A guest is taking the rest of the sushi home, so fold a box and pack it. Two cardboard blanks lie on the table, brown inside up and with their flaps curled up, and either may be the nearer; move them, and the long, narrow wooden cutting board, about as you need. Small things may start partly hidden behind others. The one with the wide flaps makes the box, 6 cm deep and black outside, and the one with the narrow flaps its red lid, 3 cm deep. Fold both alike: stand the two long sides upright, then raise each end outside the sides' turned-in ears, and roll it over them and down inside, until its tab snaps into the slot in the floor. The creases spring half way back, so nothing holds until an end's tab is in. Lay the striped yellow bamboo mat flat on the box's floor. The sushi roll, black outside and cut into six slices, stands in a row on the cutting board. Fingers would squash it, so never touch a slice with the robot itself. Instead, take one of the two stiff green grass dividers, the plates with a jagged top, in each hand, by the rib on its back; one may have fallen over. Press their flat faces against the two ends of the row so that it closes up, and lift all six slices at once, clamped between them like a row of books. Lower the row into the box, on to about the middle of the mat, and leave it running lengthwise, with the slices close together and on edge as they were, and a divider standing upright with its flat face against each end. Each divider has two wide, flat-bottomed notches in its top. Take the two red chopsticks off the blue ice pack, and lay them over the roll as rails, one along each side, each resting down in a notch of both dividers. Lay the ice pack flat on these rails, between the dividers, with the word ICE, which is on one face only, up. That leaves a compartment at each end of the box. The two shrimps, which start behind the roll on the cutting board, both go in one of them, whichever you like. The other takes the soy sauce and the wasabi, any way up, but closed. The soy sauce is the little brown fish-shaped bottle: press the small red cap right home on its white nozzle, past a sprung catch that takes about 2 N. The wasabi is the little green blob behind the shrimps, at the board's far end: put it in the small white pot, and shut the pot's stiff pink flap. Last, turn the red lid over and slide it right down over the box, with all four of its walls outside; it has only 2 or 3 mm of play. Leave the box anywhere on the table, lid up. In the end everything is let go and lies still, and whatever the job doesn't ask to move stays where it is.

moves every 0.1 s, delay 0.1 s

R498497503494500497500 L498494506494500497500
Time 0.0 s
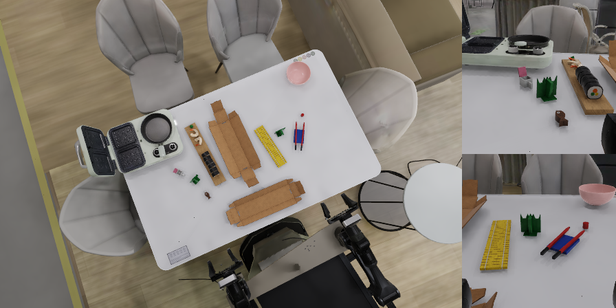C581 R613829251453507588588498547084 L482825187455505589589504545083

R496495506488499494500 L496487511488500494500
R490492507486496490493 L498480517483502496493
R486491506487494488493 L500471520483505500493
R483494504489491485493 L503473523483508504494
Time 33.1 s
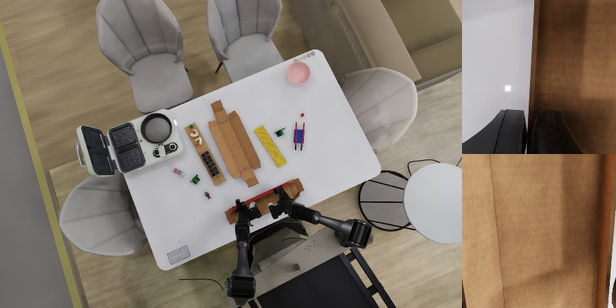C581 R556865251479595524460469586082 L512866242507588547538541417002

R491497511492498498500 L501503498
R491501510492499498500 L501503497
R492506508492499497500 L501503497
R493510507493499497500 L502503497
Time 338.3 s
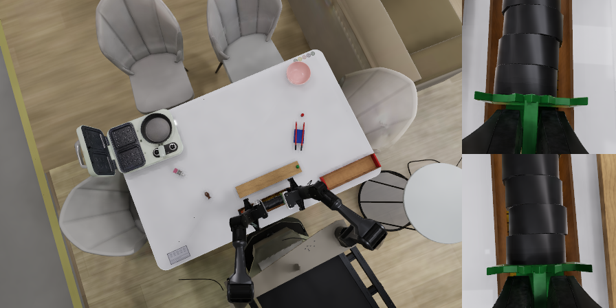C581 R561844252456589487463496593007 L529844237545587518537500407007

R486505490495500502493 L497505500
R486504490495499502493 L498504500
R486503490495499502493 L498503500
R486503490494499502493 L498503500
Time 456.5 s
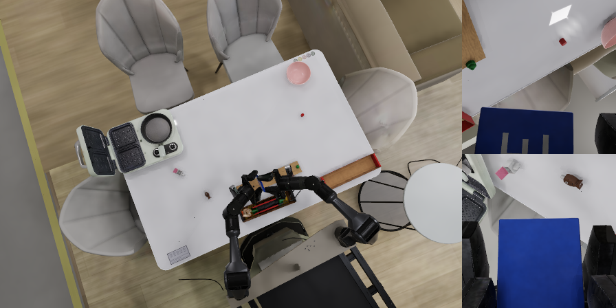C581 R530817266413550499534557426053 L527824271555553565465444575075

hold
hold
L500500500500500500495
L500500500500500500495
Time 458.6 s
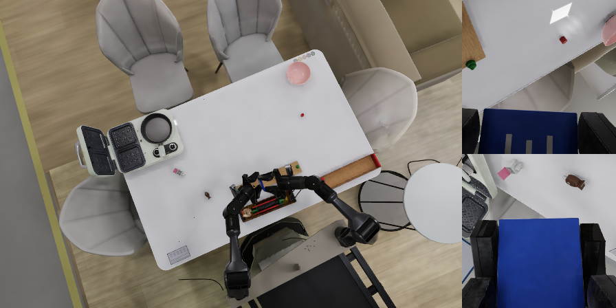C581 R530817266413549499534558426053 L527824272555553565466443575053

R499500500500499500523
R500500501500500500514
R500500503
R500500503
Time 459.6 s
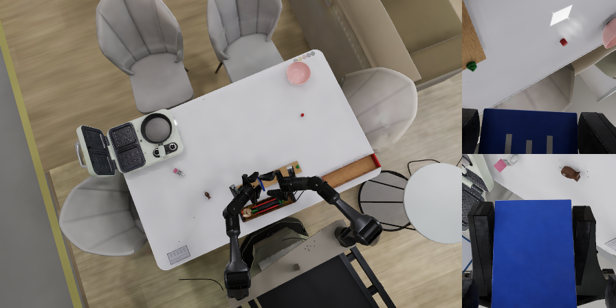C581 R532814264413549497535558426074 L527825271555553565466444575053

R544493510502499497500
R545503513504497495500
R533509513504497495500
R528514509508494493500 L502504497505506503500
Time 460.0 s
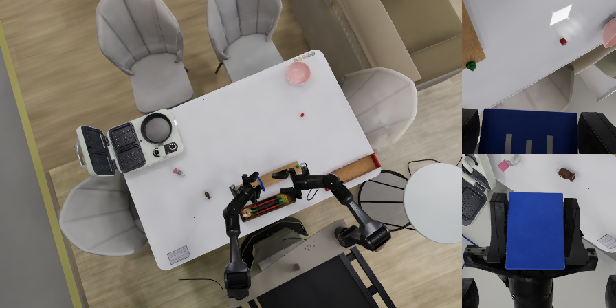C581 R545808266413549497536559428074 L527824271555553565466443575053

R526516506511491491500 L504507494509511507500
R528518505514489489500 L506509492512516510500
R528518506516489488500 L508509491513518511500
R528517507518490488500 L509509490513518511500
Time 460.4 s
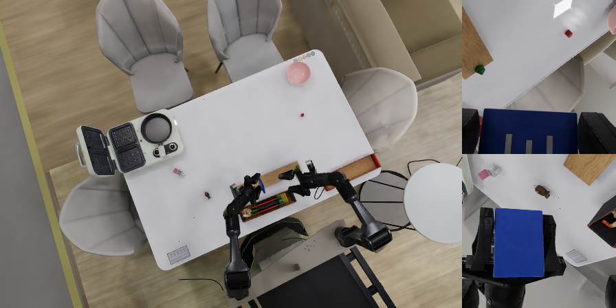C581 R555812267419558494550563441074 L528826270557551564479434572053

R528516508520491488500 L509512490513518510500
R529516509520491488500 L509513490512518510500
R530519508519491488500 L509513489512519510500
R530521508518491487500 L509514489512519510500
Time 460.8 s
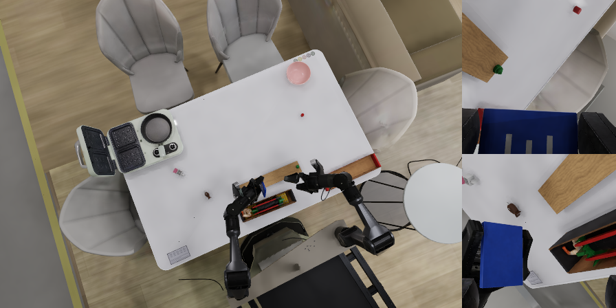C581 R563814267426567498562568461074 L530827268561550561498423564053

R530522508517490486500 L509515489512519510500
R530522509517489486500 L510515489512519510500
R531522509516489486500 L510515489512519510500
R531523509516488485500 L510514488512519510500
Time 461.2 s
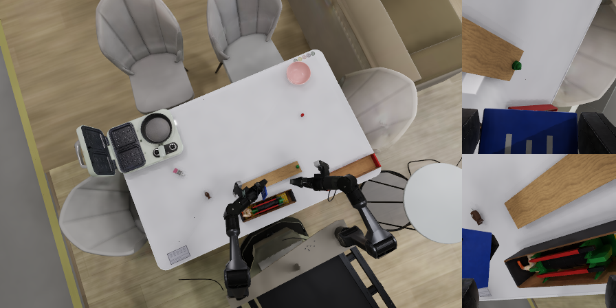C581 R571818267434575503574565484074 L532830266566550557520416550053

R531523509515488485500 L510514488512519510500
R532523509514487484500 L510515487512520510500
R532523509514487484500 L511516487511521510500
R532523509513487483500 L512517486511521510500
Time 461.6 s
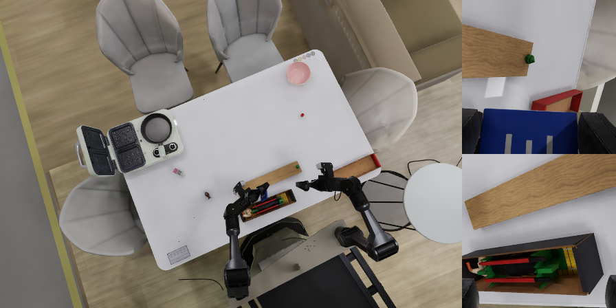C581 R581822267445583508584554510074 L534833264569550552541414530053

R533523510513487483500 L513517485511521511500
R534523510512486483500 L514515485512521511500
R534524510511486483500 L514516484512522511500
R534523510511486483500 L513516484511522510500
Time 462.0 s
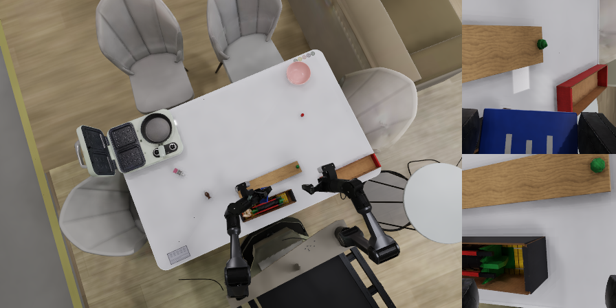C581 R588826268455589511587540530074 L535835262570553547554417512053

R534523511512487484500 L513517484511521510500
R534523512514487484500 L513516484511521510500
R534522513516488485500 L513516484511521511500
R535522515517488485500 L512515484511521511500
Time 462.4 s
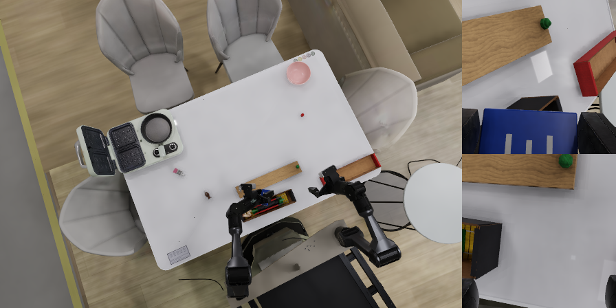C581 R598830267466593516583521551074 L538838259572556541566426486053

R535521515518488485500 L512515484511521511500
R526517515513492488500 L512515484511521511500
R518513515508497492500 L512513484511521511500
R512510515504501495500 L511512485511521511500
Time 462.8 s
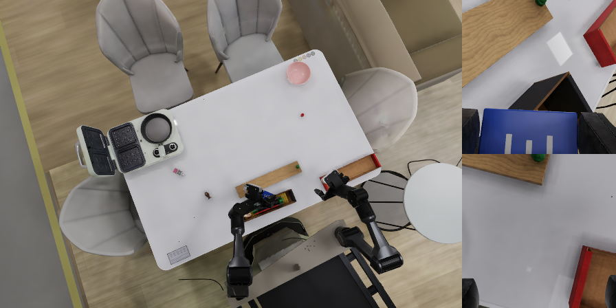C581 R605833267472593526577505564074 L541841256571560536570437466053

R510509514503502496500 L510511485512521511500
R509509513502502496500 L510510485512521511500
R509509513502502496500 L510510485512520511500
R509509513502502496500 L509509486513520512500
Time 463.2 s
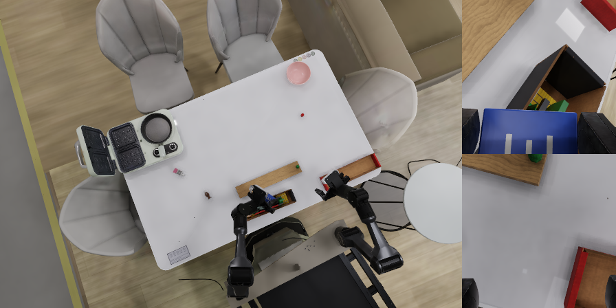C581 R605833268472592527576504565074 L544843252570565530567454442053

R509509513502502496500 L508508487513520512500
R509509513502502496500 L508508488513519512500
R509509513502502496500 L508508488513519512500
R507509511501502496500 L506508490508514509500
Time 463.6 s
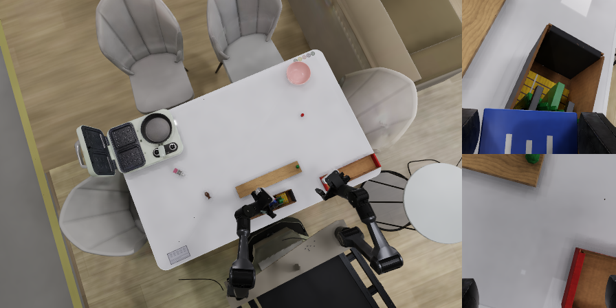C581 R606834269473592528576502565074 L546844249567569527559472424053

R505507508500501497500 L505508491508513508500
R503505504 L505508491509514509500
R502503502 L504507491508512508500
R501502502 L505508491508513509500
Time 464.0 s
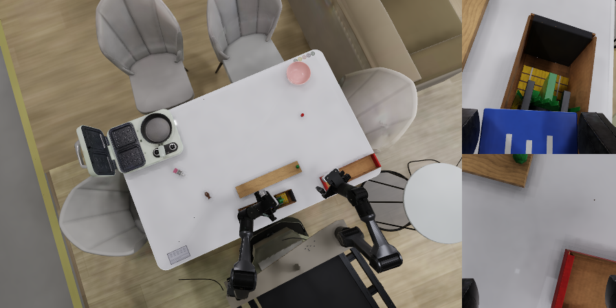C581 R607835270475592529577500564074 L548845247564572526550486415053

R501502502 L505508491509514510500
R501503502 L504508492508513509500
R501503502 L502507494505509506500
R501502502 L501507496502505503500
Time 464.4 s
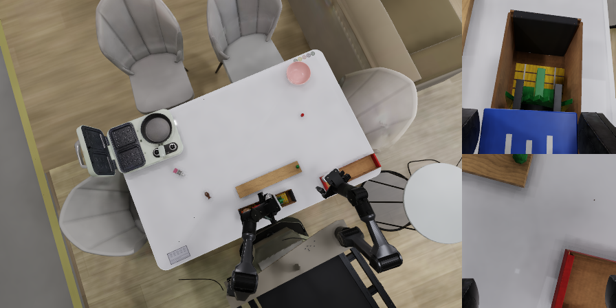C581 R607835270475592529577500564074 L550846245561575525540498409053

R501503502 L500507497500503502500
R501503502 L500507497
R501503502 L500506498
R501503502 L500506498
R501503502 L500506497
R501502501 L500506497
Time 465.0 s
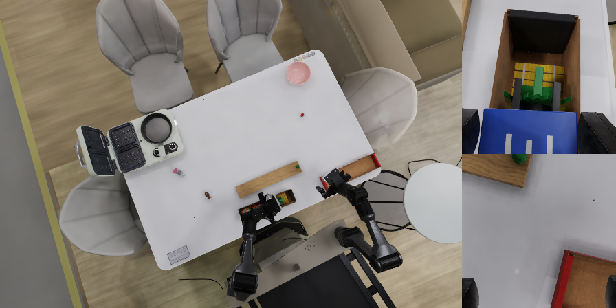C581 R607835271476593529577500564074 L550846245561575525539499408053

L500506498
L500506498
L500506497
L500506498
L500506498
L500506497
L500506498
L500506498
L500506498
L500506498
L500506497
L500506498
